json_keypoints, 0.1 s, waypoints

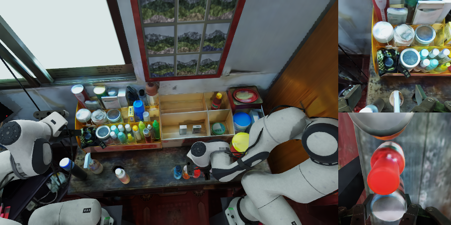R 219 -234 56, 1 -25 -97, 100 0 1, 55. L 344 442 387, 45 -1 -89, 1 -100 1, 88. Camera -93 -8 1179, 55 -2 -83, -7 -100 -2
{"right": {"points": [218.6, -203.3, 171.9, 182.0, -233.9, 55.6, 256.7, -233.9, 56.1]}, "left": {"points": [289.6, 443.0, 493.9, 343.8, 388.2, 387.3, 343.2, 496.0, 386.1]}}

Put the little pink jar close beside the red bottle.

{"right": {"points": [217.4, -203.5, 174.6, 167.4, -233.4, 57.9, 269.5, -233.4, 58.8]}}
